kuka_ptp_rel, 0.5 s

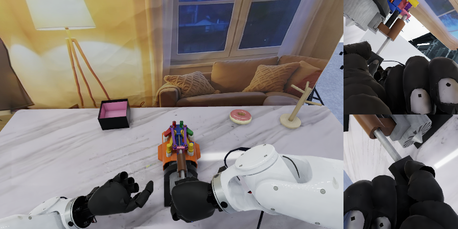R joints -26 -29 -3 -126 -92 -34 -5, 313 -40 179, 50 5 -86, 3 -100 -4, 10, tips -49 -119 188, -39 -136 194, -50 -116 104, -25 -109 113, -14 -106 108. L joints 65 -33 -13 -90 85 22 69, 334 69 186, 44 -80 -40, 2 -44 90, 47, tips -30 109 212, -16 158 215, -23 116 122, -2 109 119, 11 106 111. Camera 88 -19 703, 71 2 -70, 1 -100 -2

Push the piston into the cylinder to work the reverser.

R: PTP_REL {A1 0.00, A2 0.09, A3 0.07, A4 -0.03, A5 -0.02, A6 0.04, A7 0.26}
R: GRIP(31.5)
R: SET_index({index_x -0.5, index_y -1.0, index_z 0.7})
L: GRIP(48.8)
